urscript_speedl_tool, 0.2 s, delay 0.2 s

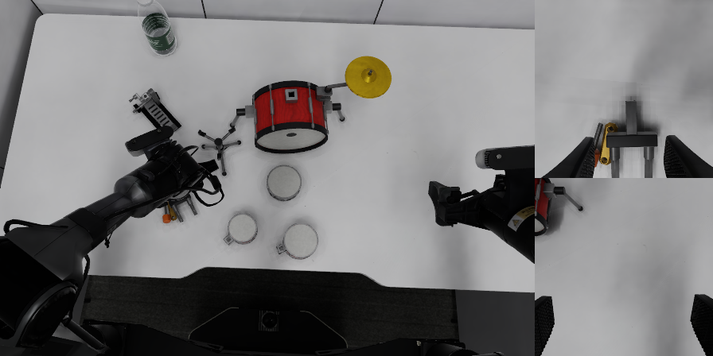R 290 591 150, -8 82 57, 99 2 10, 91. L -181 794 199, -22 97 11, 87 14 48, 44. Camera 864, 0 96 27, 100 0 0

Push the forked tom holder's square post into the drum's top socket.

speedl(in_tool([0.000, 0.000, 0.000, 0.00, 0.00, 0.00]), a=5) # right
rq_move(19) # right
speedl(in_tool([0.009, 0.008, 0.079, 0.02, 0.01, -0.04]), a=5) # left
rq_move(187) # left
